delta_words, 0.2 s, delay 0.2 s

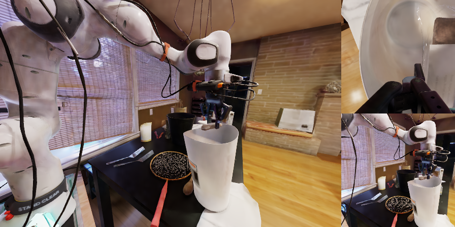R 185 146 446, 2 100 -2, -54 3 84, 37. Camera 510, 0 21 98, 100 -1 0

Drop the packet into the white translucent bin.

R right 1 up 1 near 3 tipaway 1 ccw 1 tipleft 1 open 27
